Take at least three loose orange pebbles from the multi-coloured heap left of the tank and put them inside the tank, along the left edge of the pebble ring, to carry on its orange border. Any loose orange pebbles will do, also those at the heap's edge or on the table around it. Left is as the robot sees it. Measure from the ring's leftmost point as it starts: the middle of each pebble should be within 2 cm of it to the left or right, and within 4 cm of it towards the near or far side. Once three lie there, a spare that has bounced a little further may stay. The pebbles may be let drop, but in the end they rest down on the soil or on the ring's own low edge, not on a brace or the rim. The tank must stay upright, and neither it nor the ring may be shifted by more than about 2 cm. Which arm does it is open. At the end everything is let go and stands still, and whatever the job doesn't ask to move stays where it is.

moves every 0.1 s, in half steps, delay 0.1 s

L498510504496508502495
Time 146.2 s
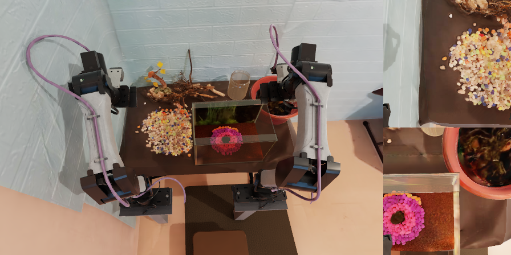C560 R570656369497590544600501505090 L432653365496587549600501505090

L497522508494516504495
L493546517486532507494
L494564523483546509494
L488586533477564512494
L489598539475578516494
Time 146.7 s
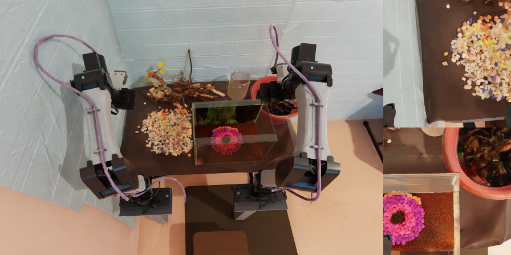C560 R570656369497590544600501505090 L431662367500592540599505488080

L489608545475588516494
L487612545475592516494
L485614547475594516494
L483618547475594516494
L481626545473594518494
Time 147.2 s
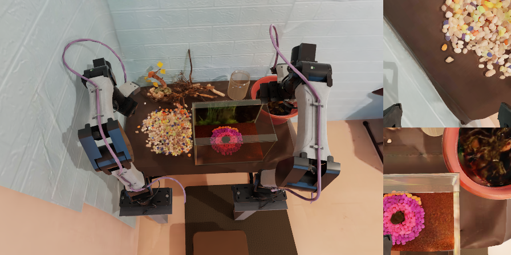C560 R570656369497590544600501505090 L427686376507598518579505439069

L477630546473594520494
L483624537477580518494
L484616533483566515494
L488592523493546511494
L491582511496530506494
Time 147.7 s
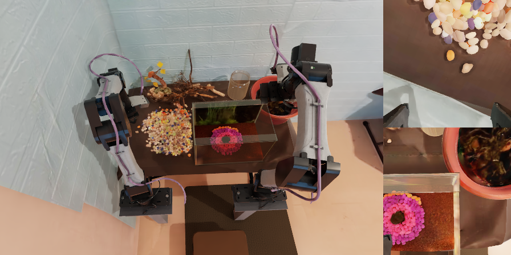C560 R570656369497590544600501505090 L424711383502600501544500410059

L496562500496518502494
L500546498496510500494
L500526498498506500494
L504516494496504500494
L505512490494504498494
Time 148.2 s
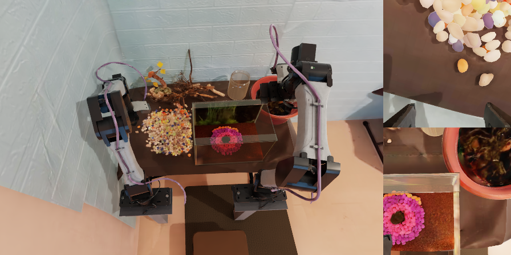C560 R570656369497590544600501505090 L423718385500600503539503408049

L505510488494504498494
L507510485492504497494
L507510485492502497494
L507510485492502497494
L507508487492502497494
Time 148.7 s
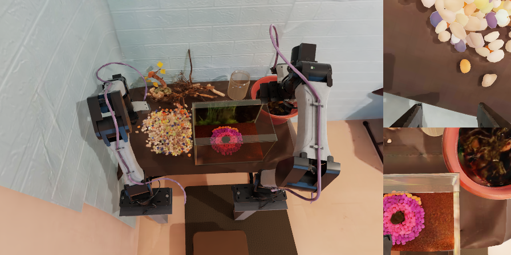C560 R570656369497590544600501505090 L423719385500600502538502407037

L505504490494502498494
L504502494496500498494
L502498498500500498495
hold
hold
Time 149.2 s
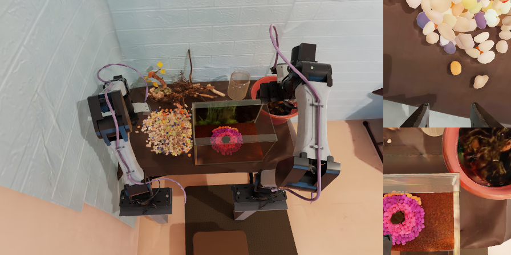C560 R570656369497590544600501505090 L424720383500600499537499407030

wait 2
L506506502
L512512501
L518524503
L523532506
L523536510
L519538511
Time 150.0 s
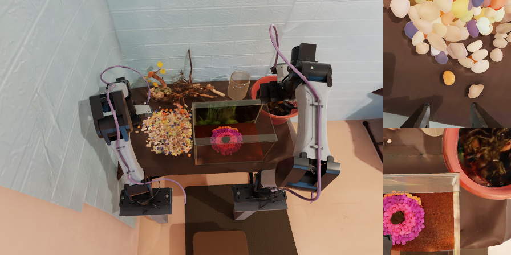C560 R570656369497590544600501505090 L427724382501600498535498406030

L511536511504494500500
L505532512504494500500
L501528512506494500500
L501524510506496500500
L501516510504496500500
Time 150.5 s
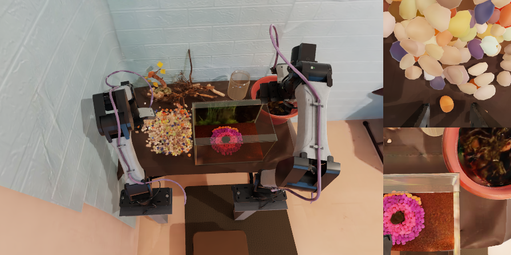C560 R570656369497590544600501505090 L428729382500600498535498407030

L501510510
L501510510
L501510510
L501510510
L501510510
L501510510
L501510510
L501510510
L501508510
L501510508
L501510508
L501508510
L503508508
L503508508502496500479
L503508508502498500479
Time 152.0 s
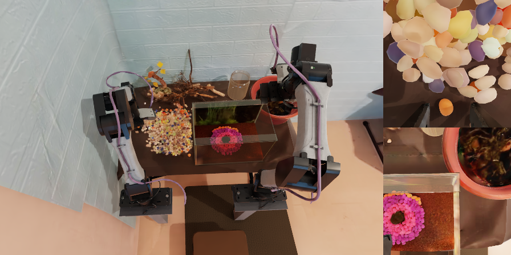C560 R570656369497590544600501505090 L428729382501600497536497407020

L501508510504498500489
L499508512
L499508512
L499508510
L499498510504500502492
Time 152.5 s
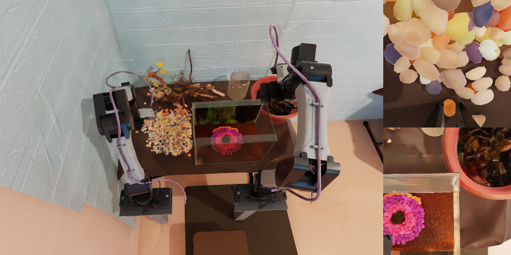C560 R570656369497590544600501505090 L428730382501600497537497407008

L499488510504500502492
L499468510504500500494
L499448510504500500494
L499450510504500502494
L500456502
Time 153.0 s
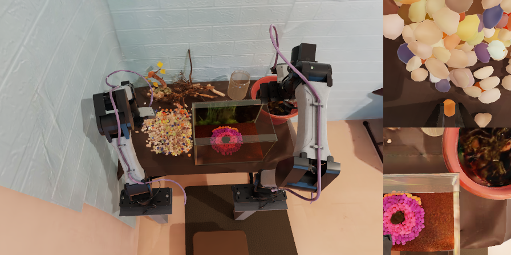C560 R570656369497590544600501505090 L428728384500600499537499407008

L502464494
L502466494
L500466496
L500466498
L498470504
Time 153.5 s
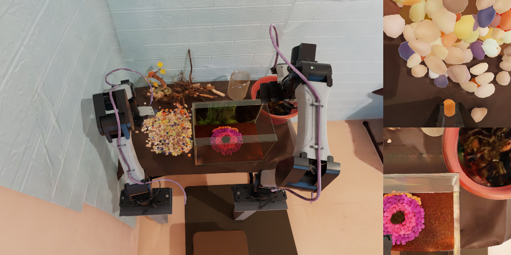C560 R570656369497590544600501505090 L428726383501600498537498407008

L498482502
L498496500
L500504498
L500506498
L498506498
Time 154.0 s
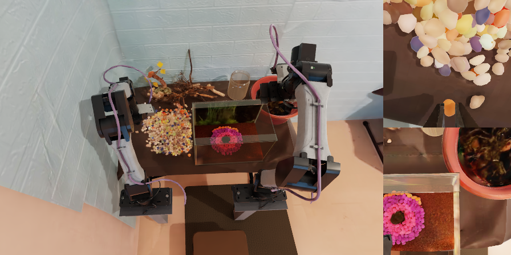C560 R570656369497590544600501505090 L428723384500600500537500407007

L498506500
L498506500
L498504500
L498504500
L498504500
L498504500
L500492498500500500507
L500478498
L512448495500502500500
L522420492502502498500
L553388482508506497500
L582370468512508497500
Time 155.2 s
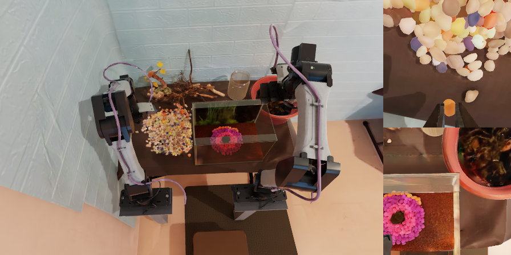C560 R570656369497590544600501505090 L431715383500600501536500407007

L605366455514510493500
L612374446511510491500
L612386440507506489500
L610392440505506490500
L614392446507504489500
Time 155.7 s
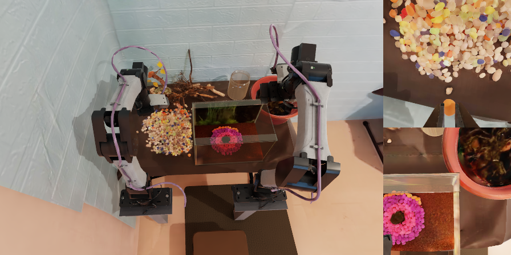C560 R570656369497590544600501505090 L452691376502599511526510404007

L615390448507504487500
L624404445505504488500
L628418445503504490500
L638446444499502490500
L641462448495500492500
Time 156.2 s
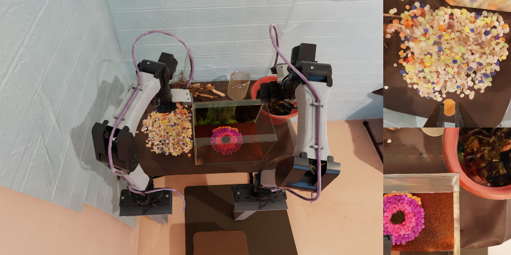C560 R570656369497590544600501505090 L480673367509598517516515402007

L639484456494498494500
L642502466492496497500
L626514473492496501500
L613512480494494500500
L583506488496494498500
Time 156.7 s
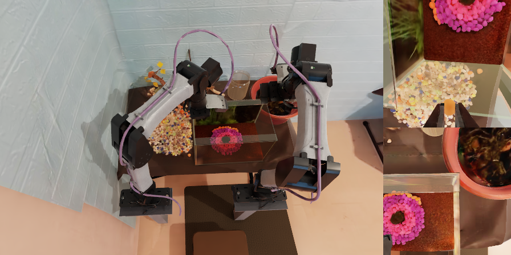C560 R570656369497590544600501505090 L509672358512599512509511401007

L564502492498494498500
L532500498498494500500
L516500501
L504500502
hold
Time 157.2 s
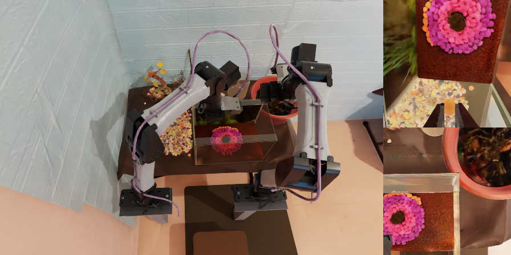C560 R570656369497590544600501505090 L517672357512599511512509401007

hold
L504500504
L504502504502498500507
hold
L500500500500500500500
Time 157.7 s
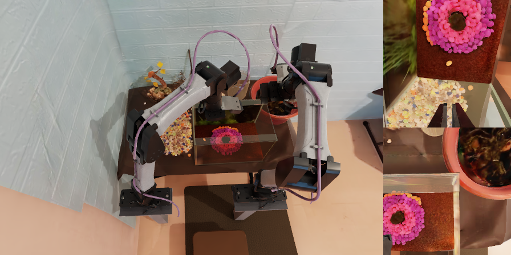C560 R570656369497590544600501505090 L517672357512599511513509401002

L500500500500500500507
hold
hold
L500500500500500500507
hold
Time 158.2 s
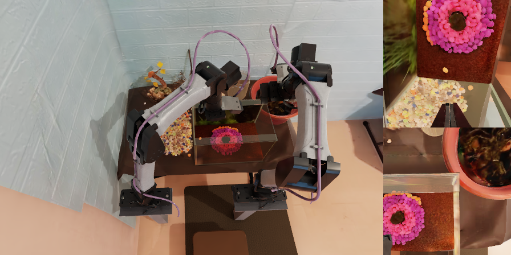C560 R570656369497590544600501505090 L517672357512599511513509401000

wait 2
L498514502500500504514
L496526504501502510507
L495556508501502518506
L491584511502504528500
L487614515503504538514
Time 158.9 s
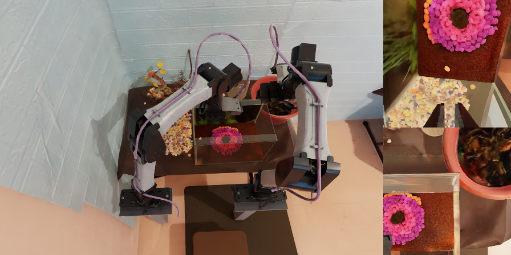C560 R570656369497590544600501505090 L516677358505599511511510401010

L485628521505506542511
L477634522509504539512
L467634522511504535506
L461618519512502525500
L463604519513502515500
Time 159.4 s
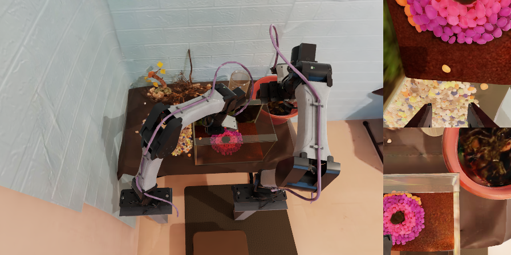C560 R570656369497590544600501505090 L511704359480597511505513401026

L469584516513502509500
L475570516512502505500
L483548515510502501500
L485536513506500502500
L487520511
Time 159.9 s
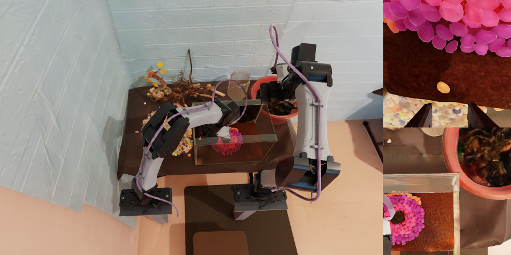C560 R570656369497590544600501505090 L508717360478596517504519402026

L487512509
L484510503
L484510499498502506500
L482510497498502506500
L482510497498502506500
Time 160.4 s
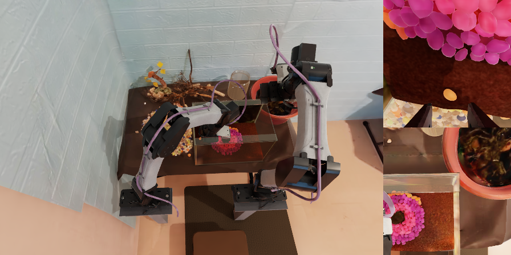C560 R570656369497590544600501505090 L508717361478596519505520402026

L484508497498502506500
L490504499
L496502500
hold
hold
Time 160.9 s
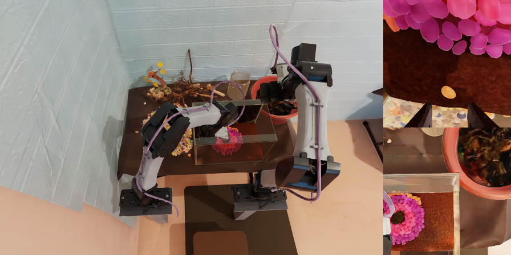C560 R570656369497590544600501505090 L506718361476595518503520402026

hold
L498506500
L498510502
L496518504
L496522506
L496522506
L499520508
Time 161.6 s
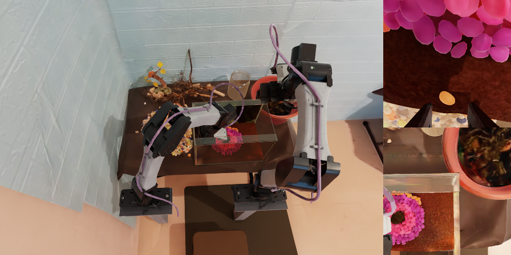C560 R570656369497590544600501505090 L505722361475595517503519402026

L501516508
L503514508
L502508506
L502504504
L502504504
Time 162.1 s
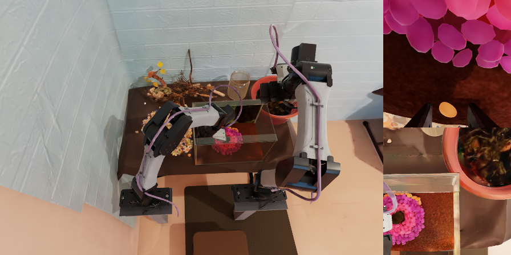C560 R570656369497590544600501505090 L504724362475595518503519402026

L502504504
L502504504
L502504504
L502504504
L502504502
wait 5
L500504502500500500484
L500504502500500500484
L500502502500500500490
hold
hold
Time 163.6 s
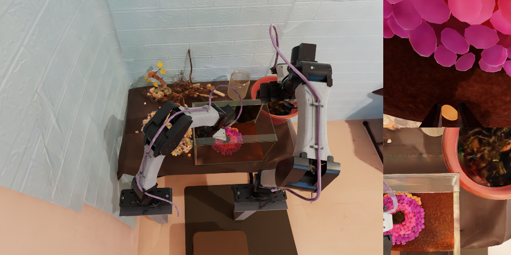C560 R570656369497590544600501505090 L505724362476595518503519402011

hold
L502492498500498500489
L506482496500498500489
L510462493500500500490
L515444489
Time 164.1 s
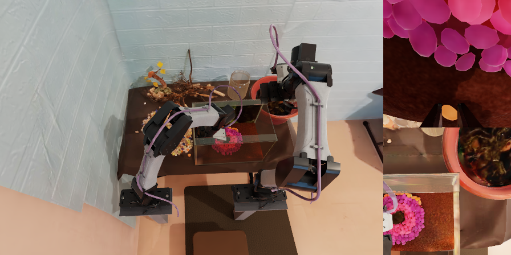C560 R570656369497590544600501505090 L504724362476595518503519402011

L515446491
L513454491
L509464491
L508466493
L512466495
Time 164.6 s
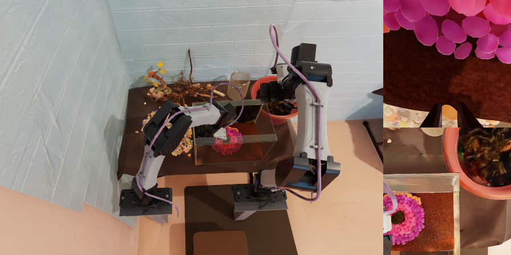C560 R570656369497590544600501505090 L505721362474595517502518402011

L512466495
L512470497504498496490
L508474499504498496490
L504484502
L500494500
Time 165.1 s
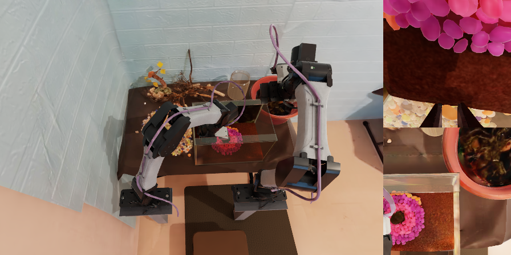C560 R570656369497590544600501505090 L506717361476595518503519402011

hold
hold
hold
L506502500500500494507
L512502499499502490500
L526504498497502482500
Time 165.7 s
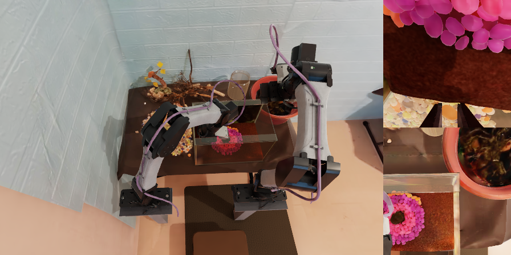C560 R570656369497590544600501505090 L506716362476595518504520402011

L538508497496504474500
L544522495496504468500
L548532493494506466500
L540538495494506472500
L534540498496506478500
